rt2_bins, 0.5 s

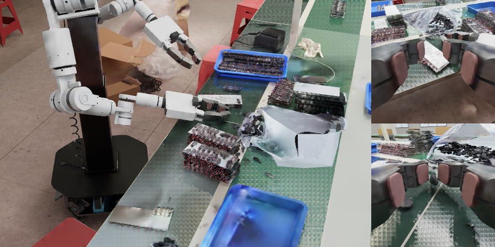R 607 -381 34, 97 -8 -22, -9 -100 -3, 19. L 491 -157 172, 58 -67 -46, -76 -64 -4, 47. Base. Camera 197 -2036 1131, 11 82 -56, 99 -13 0

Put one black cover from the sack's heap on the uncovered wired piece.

0 124 130 140 129 130 138 207 128 128 128 128 128 128 140 128 128 128
